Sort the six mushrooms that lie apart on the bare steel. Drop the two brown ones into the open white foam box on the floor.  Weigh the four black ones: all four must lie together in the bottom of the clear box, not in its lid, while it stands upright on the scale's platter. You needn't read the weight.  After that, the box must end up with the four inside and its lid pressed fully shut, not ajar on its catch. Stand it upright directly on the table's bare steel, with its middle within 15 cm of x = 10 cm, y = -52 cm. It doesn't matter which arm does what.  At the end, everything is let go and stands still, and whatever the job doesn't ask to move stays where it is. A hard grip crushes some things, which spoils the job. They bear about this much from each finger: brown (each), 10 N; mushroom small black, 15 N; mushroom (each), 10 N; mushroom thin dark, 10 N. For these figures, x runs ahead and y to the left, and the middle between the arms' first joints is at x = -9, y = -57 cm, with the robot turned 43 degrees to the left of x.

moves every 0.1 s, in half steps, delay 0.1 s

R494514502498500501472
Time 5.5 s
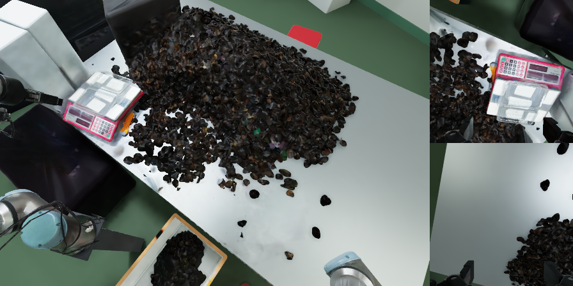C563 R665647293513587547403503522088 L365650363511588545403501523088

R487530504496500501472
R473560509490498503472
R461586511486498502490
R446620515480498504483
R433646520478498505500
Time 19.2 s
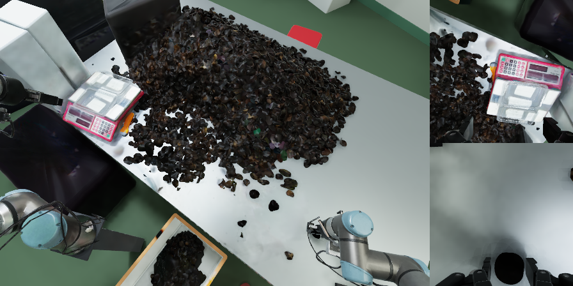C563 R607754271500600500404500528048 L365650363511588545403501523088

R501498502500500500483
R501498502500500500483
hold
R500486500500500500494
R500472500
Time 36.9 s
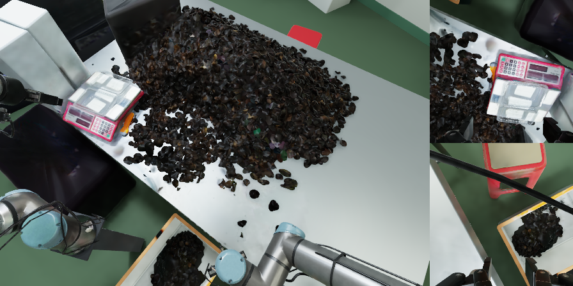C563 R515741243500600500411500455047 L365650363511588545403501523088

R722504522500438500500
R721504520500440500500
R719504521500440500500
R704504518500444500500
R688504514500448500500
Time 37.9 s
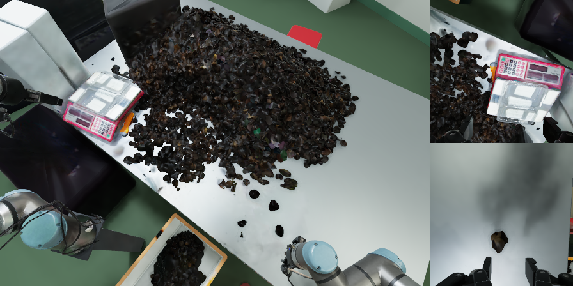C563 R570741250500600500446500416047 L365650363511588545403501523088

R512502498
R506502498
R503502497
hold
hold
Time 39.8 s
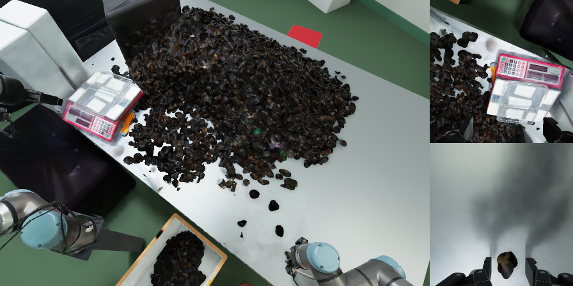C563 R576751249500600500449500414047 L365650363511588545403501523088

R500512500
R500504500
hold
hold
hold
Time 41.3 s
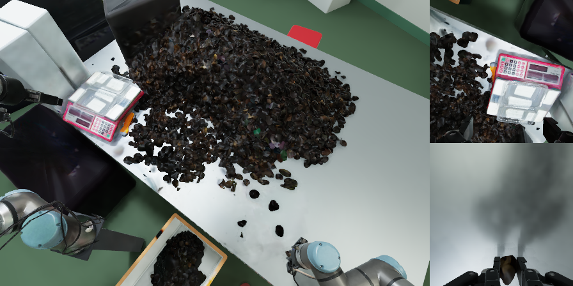C563 R576748249500600500449500414024 L365650363511588545403501523088

R501448497
R501468497
R501482497
R501492497
hold
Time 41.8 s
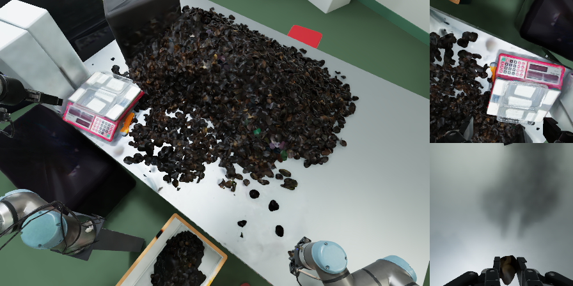C563 R576741249500600500449500414024 L365650363511588545403501523088

hold
R482500497
R465500497
R426500493
R394500490
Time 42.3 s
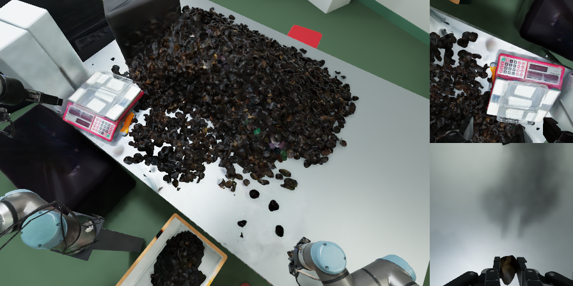C563 R574741249500600500449500414024 L365650363511588545403501523088

R354502485
R323502480
R299502477
R283504474
R276504472
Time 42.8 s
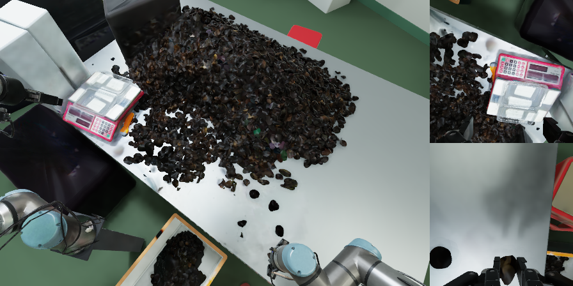C563 R553740247500600500449500414024 L365650363511588545403501523088

R272504471
R272506471
R270506472
R271506470
R271506470
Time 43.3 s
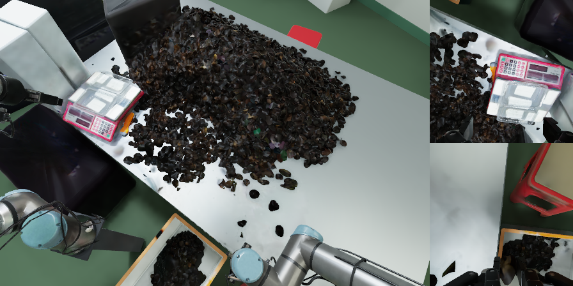C563 R519740244500600500449500414024 L365650363511588545403501523088

R271506470
R271506470
R274506471
R274506471
R291506473
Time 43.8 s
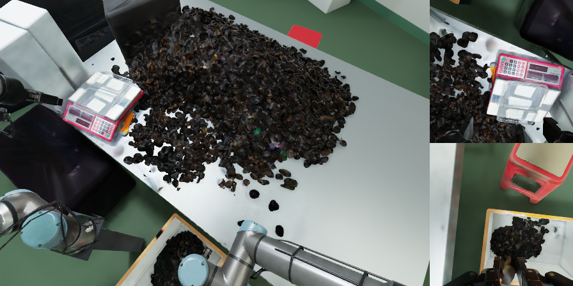C563 R484740240500600500449500414024 L365650363511588545403501523088

R309506474
R341506478
R370506481
R413506486
R449506491
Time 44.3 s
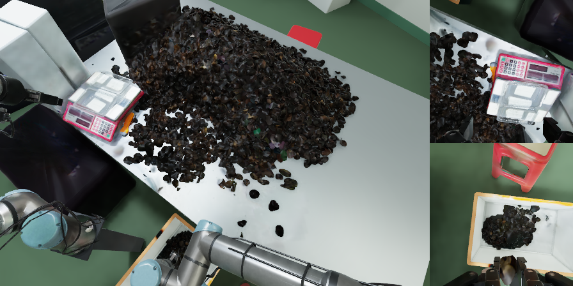C563 R457740237500600500449500414024 L365650363511588545403501523088

R475506494
R489506497
R495506497
R497506499
R499506498
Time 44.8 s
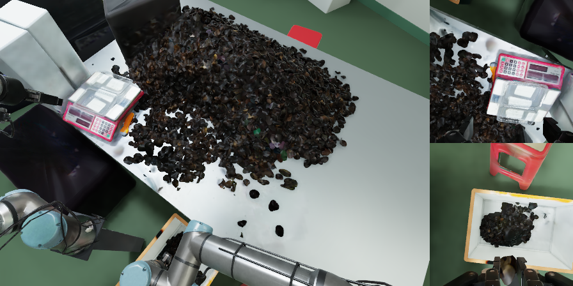C563 R452741236500600500449500414024 L365650363511588545403501523088

R499504498
hold
hold
hold
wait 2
R500498500500500500518 L515508493498498501468
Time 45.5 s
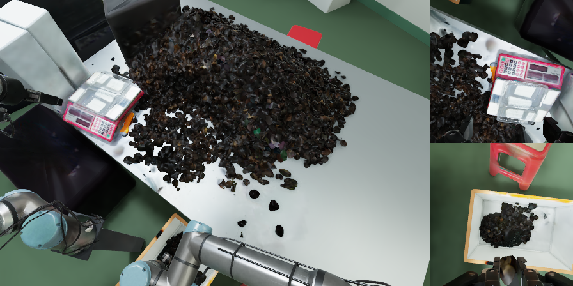C563 R452741236501600500449500414024 L365650363511588545403501523088

R500498500500500500518 L529516486498498501468
R500498500500500500518 L556532471496496499468
R500496500500500500518 L581546459494494500490
R518494505500504500507 L612564442489490499478
R537490509500508500500 L637578430487488500493
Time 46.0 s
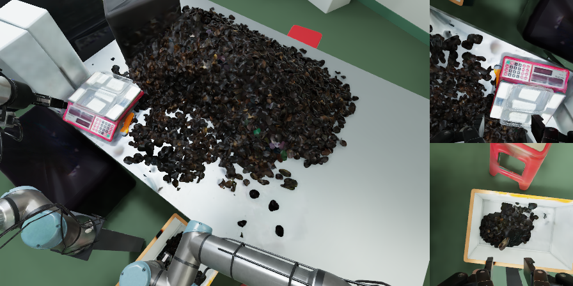C563 R452741236500600500449500414042 L371653360511589544402501521059

R576482519500518500500 L655588422485486501500
R606476528501528502500 L666594414485486501500
R647468536501538502500 L671598412485486501500
R676462543501546502500 L674600409485486501500
R699458549500552500500 L676600409486486502500
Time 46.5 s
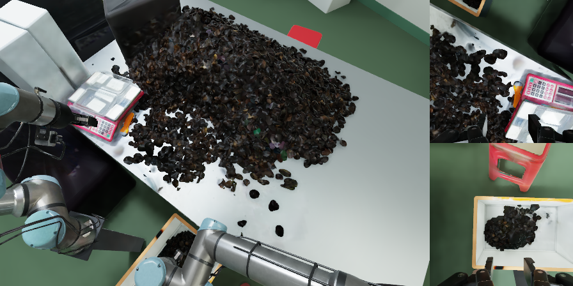C563 R464738239500600500440500420042 L395666349508592538401503515056

R712456551500556500500 L678602406486486502500
R721454552500556500500 L678602406486486502500
R724454553500558500500 L678602406485484501500
R725454553500558500500 L678602406485484501500
R725456553500558500500 L678602406485484501500
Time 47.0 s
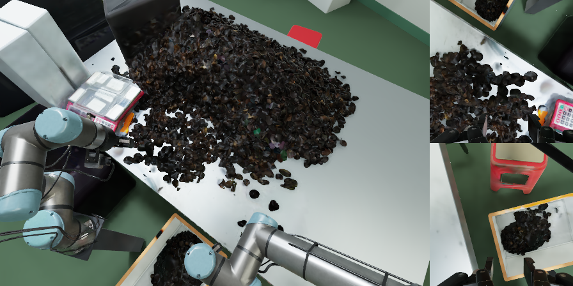C563 R496731247500600500420500440042 L422681336505595531400503507056

R725456551500558500500 L678602408485486501500
R725456551500558500500 L678602408485486501500
R727456550500558500500 L680600407485486499500
R727458550500558500500 L680600407483486499500
R726458548500558500500 L680602407483484499500
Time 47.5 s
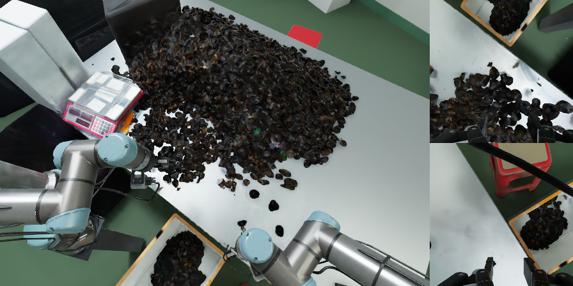C563 R529724256500600500406500466042 L448697322503597524400503499056

R724458549500558500500 L680602407483484499500
R724458549500558500500 L680602407484484501500
R724458549500558500500 L680602407485484501500
R724458549500558500500 L680602407485486501500
R724458547500558500500 L682602407485486501500
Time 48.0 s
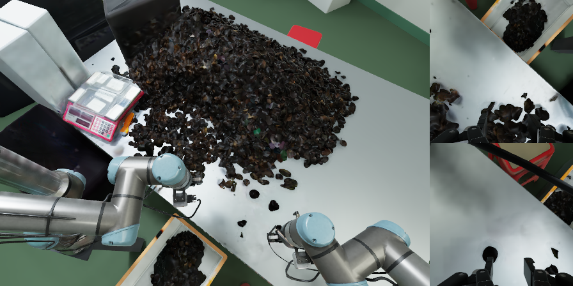C563 R563717264500600500400500496042 L475712309501599515400503490056

R724456547500558500500 L682602407485486499500
R724456547500558500500 L682602407483486499500
R724456547500558500500 L680602407483486499500
R724456547500558500500 L679602410484486501500
R724456547500558500500 L664594417485486501500
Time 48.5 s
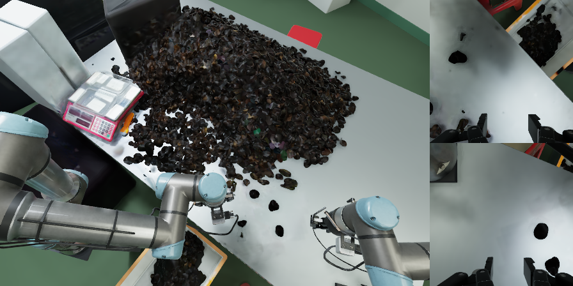C563 R597710272500600500404500527042 L503727295500600507401502483056

R724454549500558500500 L652588423487486500500
R724454549500558500500 L624572436489490499500
R724454549500558500500 L602560446492492501500
R708456546500554500500 L568540463494494500500
R695460542500550500500 L541526478
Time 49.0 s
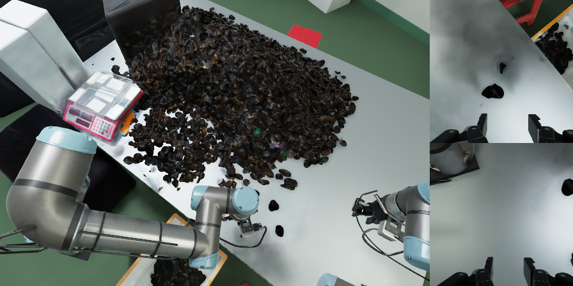C563 R630703280500600500416500554042 L524739284500600501403500477056

R660468534500542500500 L522514489
R631474527500534500500 L511508494
R588482520500522500500 L505504496
R554490512500514500500 L503502497
R530494507500508500500
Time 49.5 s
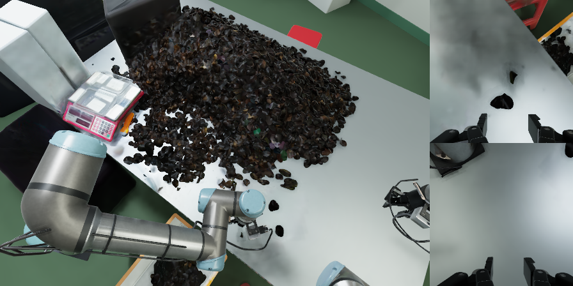C563 R653698285500600500429500570042 L528741283500600500403500475056

R516498503
R507498502
R504500501
hold
hold
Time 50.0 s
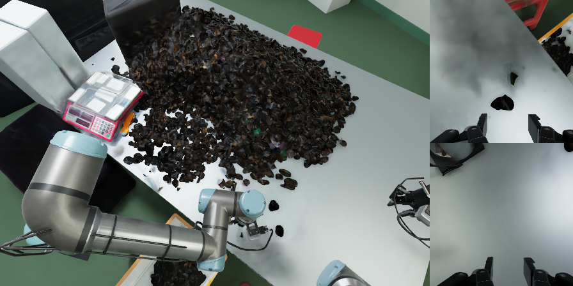C563 R656698286500600500431500572042 L528741282500600500403500475056

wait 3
L503512497
L508526493
L512540492
L513552489
L512554492
L508554493
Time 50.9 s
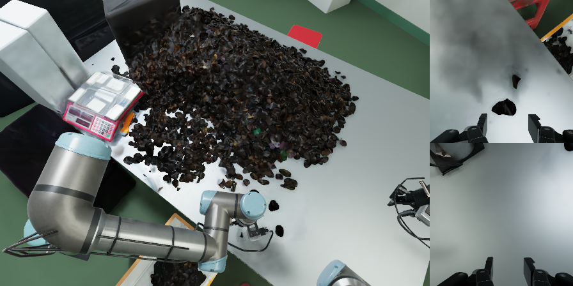C563 R656698286500600500431500572042 L529745281500600500403500475056

L505554496
L503556497
L500542500
L500528500
L500516500
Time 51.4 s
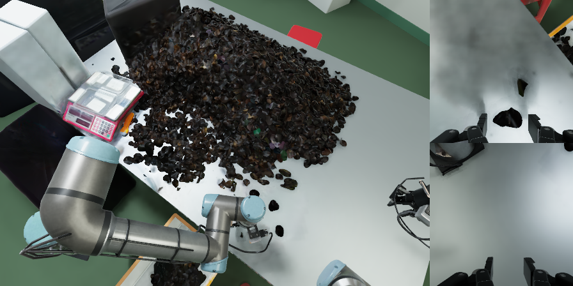C563 R656698286500600500431500572042 L530752281500600500403500475056

L500508500
L500504500
hold
hold
hold
L500500500500498500480
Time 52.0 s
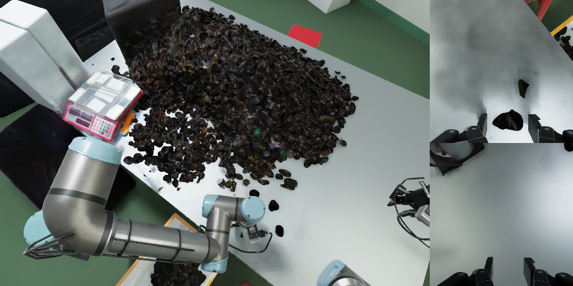C563 R656698286500600500431500572042 L530754281500600500403500475056

L500500500500498500480
L500498500500498500480
hold
L500486500500500500490
L500472500
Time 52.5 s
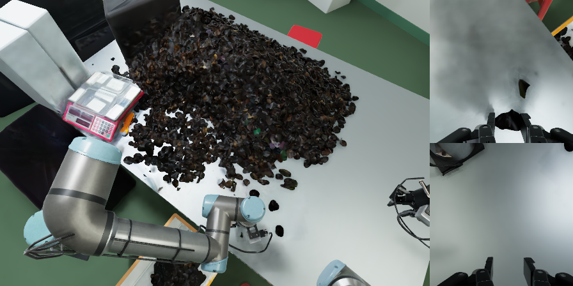C563 R656698286500600500431500572042 L530754281500600500403500474036

L500450500
L500428500
L500422500
L500424500
L500444500
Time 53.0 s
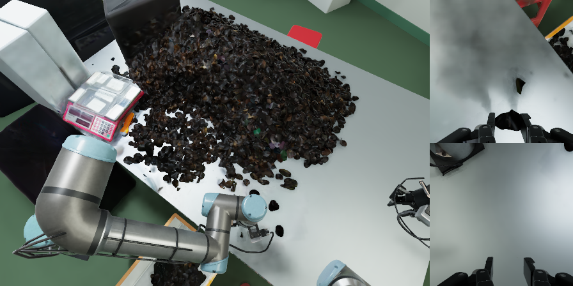C563 R656698286500600500431500572042 L530747281499600500403499474036

L500464500
L500478500
L502488499
L502492499
L502494499
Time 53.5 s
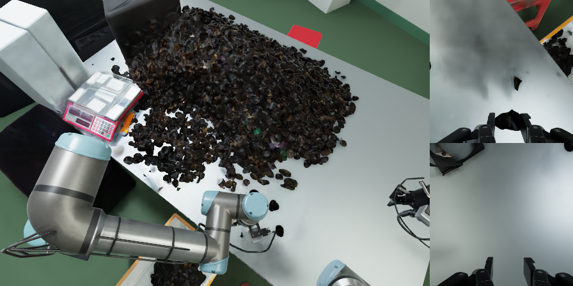C563 R656698286500600500431500572042 L530742281499600500403499474036

L500494500
hold
hold
hold
hold
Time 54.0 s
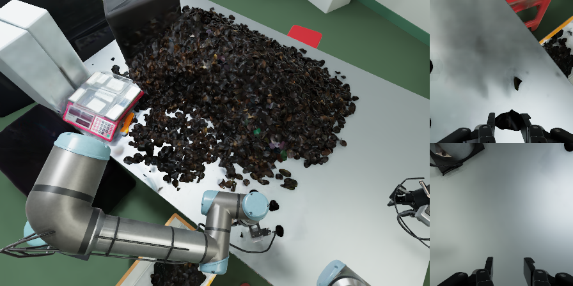C563 R656698286500600500431500572042 L530741281500600500403500475036

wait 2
L485496511
L471490522500502500500
L442474542500506500500
L417462563500508500500
L387448585500512500500
L363436602500514500500
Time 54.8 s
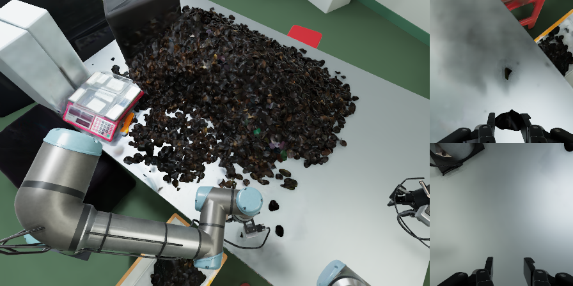C563 R656698286500600500431500572042 L524739285500600500403499477036

L344428614500516500500
L334424622500516500500
L325426627500516500500
L321426628500518500500
L317432629500518500500
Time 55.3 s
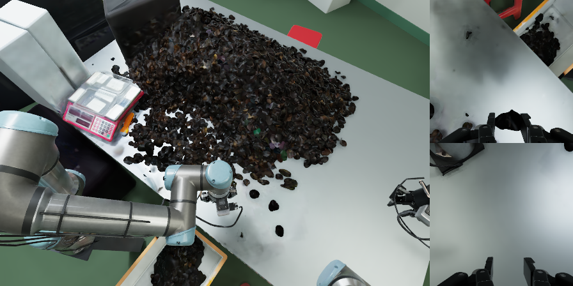C563 R656698286500600500431500572042 L501728302500600500401500485036

L317434629500518500500
L316440632500518500500
L314444632500518500500
L314450632500518500500
L312456633500518500500
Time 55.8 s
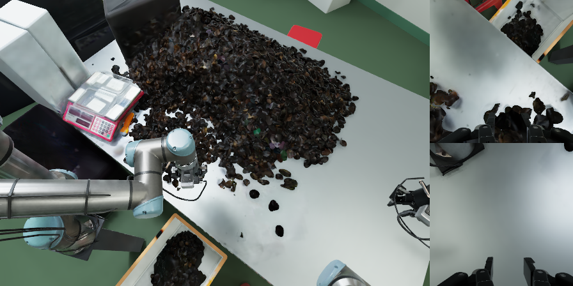C563 R656698286500600500431500572042 L474718322500600500400500494036

L312460633500516500500
L310466634500516500500
L310470634500516500500
L310476634500518500500
L308480634500518500500
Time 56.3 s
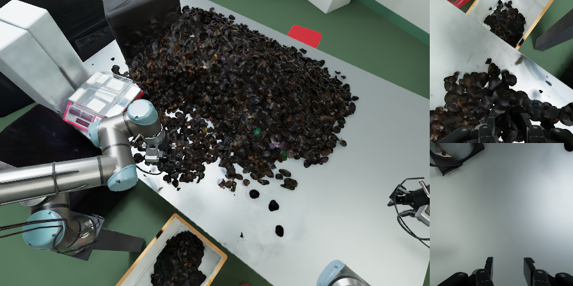C563 R656698286500600500431500572042 L446712342500600500400500503036

L308484634500518500500
L308486634500518500500
L308488634500518500500
L308490634500518500500
L308488634500518500500
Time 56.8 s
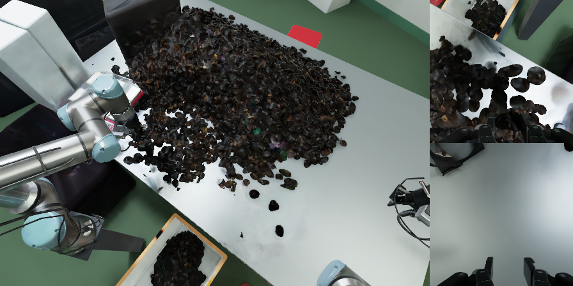C563 R656698286500600500431500572042 L417709363500600500401500513036

L308492634500516500500
L308492634500516500500
L309492636500516500500
L307492637500518500500
L307492637500518500500
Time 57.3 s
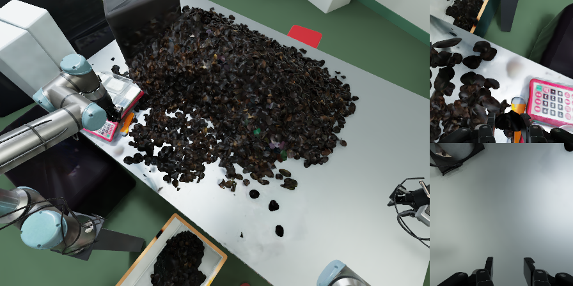C563 R656698286500600500431500572042 L389708383500600500402500522036

L307492637500518500500
L307492637500518500500
L308492634500518500500
L341524611500514500500
L373556588500510500500
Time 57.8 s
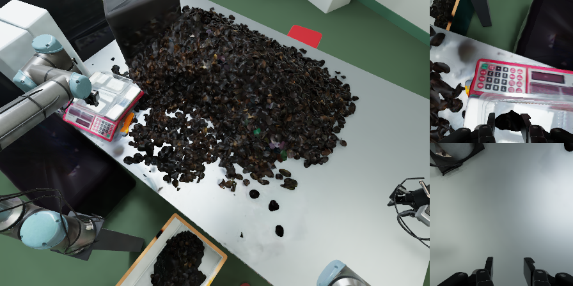C563 R656698286500600500431500572042 L360706403500600500405500531036

L416576557500506500500
L449584536
L473580519
L486574509
L493554504
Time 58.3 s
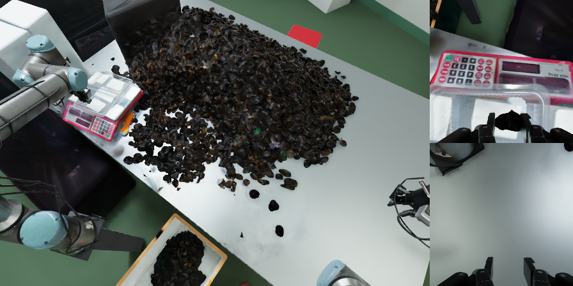C563 R656698286500600500431500572042 L348716412500600500406500534036

L497534503
L496520501
L498510501
L498506501
L498504501
